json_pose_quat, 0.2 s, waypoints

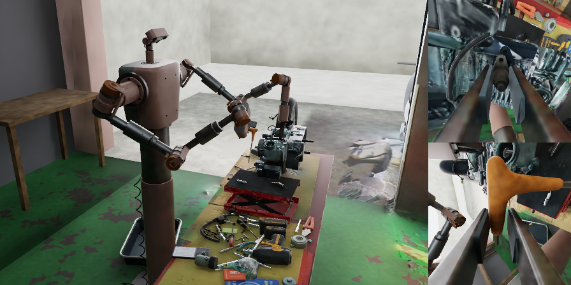R 496 4 483, -4 80 -60, 3 -60 -80, 18. L 621 255 387, 1 -29 -96, 21 -94 28, 16. Camera 935 -1683 1049, -32 88 -34, 94 34 0
{"right": {"position": [0.496, 0.004, 0.483], "rotation": [0.444, -0.896, -0.020, 0.012], "gripper": 0.018}, "left": {"position": [0.621, 0.255, 0.387], "rotation": [0.144, 0.984, 0.107, -0.008], "gripper": 0.016}}

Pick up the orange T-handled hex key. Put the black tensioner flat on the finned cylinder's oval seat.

{"right": {"position": [0.495, 0.004, 0.483], "rotation": [0.441, -0.897, -0.026, 0.013], "gripper": 0.005}, "left": {"position": [0.625, 0.250, 0.383], "rotation": [0.140, 0.985, 0.102, -0.011], "gripper": 0.010}}
